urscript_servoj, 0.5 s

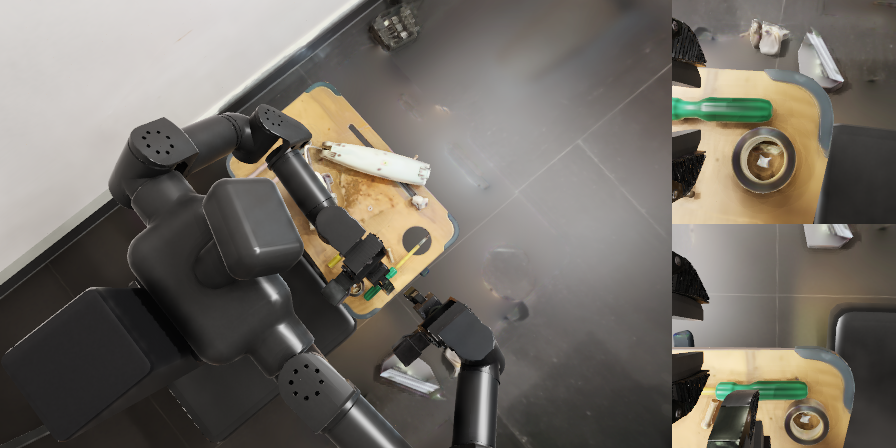R joints -91 -85 115 -118 47 -47 38, 265 -300 109, 0 21 -98, -4 98 21, 25. L joints -48 7 -94 -98 -47 10 -72, 231 -199 54, 3 -31 -95, -10 95 -31, 34. Camera 126 -145 1460, 8 9 -99, 77 -64 0
servoj([-1.5946, -1.4754, 2.0149, -2.0600, 0.8209, -0.8232, 0.6554]) # right
rq_move(177) # right
servoj([-0.8450, 0.1135, -1.6389, -1.7184, -0.8235, 0.1815, -1.2632]) # left
rq_move(151) # left

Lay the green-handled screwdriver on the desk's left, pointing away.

servoj([-0.8268, 0.0887, -1.6391, -1.6389, -0.8314, 0.1488, -1.2229]) # left
rq_move(148) # left
